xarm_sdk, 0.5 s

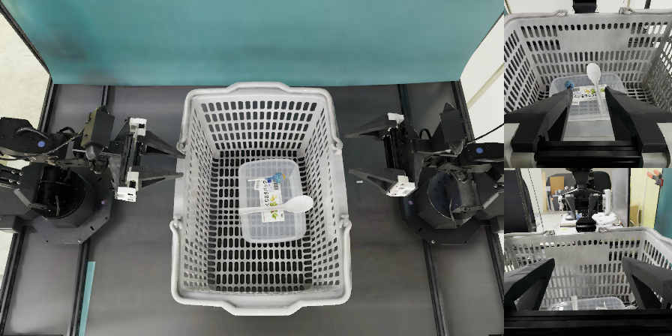R 4 -185 333, 2 99 11, 100 -2 -3, 65. L -8 149 302, -3 -97 -26, -100 3 0, 33. Camera -313 3 992, 40 1 -92, 0 -100 -1
right.set_servo_cartesian([3.9, -185.4, 333.3, -14.4, -83.5, -76.8])
right.set_gripper_position(843)
left.set_servo_cartesian([-8.2, 149.4, 301.6, -179.2, -75.1, -92.3])
left.set_gripper_position(425)

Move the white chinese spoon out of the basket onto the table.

left.set_servo_cartesian([-23.0, 31.6, 264.4, -180.9, -42.4, -87.6])
left.set_gripper_position(406)
